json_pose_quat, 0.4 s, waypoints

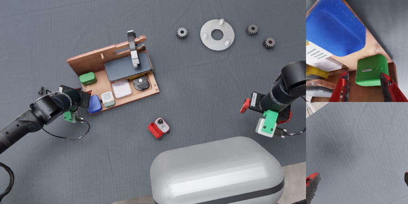R 256 -263 204, -16 9 -98, 52 86 0, 98. L 491 265 73, 43 -31 -85, 50 86 -6, 34. Camera 165 84 1024, 24 -5 -97, -21 -98 0
{"right": {"position": [0.256, -0.263, 0.204], "rotation": [0.089, -0.266, -0.960, -0.023], "gripper": 0.098}, "left": {"position": [0.491, 0.265, 0.073], "rotation": [0.255, 0.243, 0.931, -0.099], "gripper": 0.034}}

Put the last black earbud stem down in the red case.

{"right": {"position": [0.256, -0.263, 0.203], "gripper": 0.099}, "left": {"position": [0.526, 0.445, 0.050], "rotation": [0.258, 0.081, 0.963, -0.020]}}
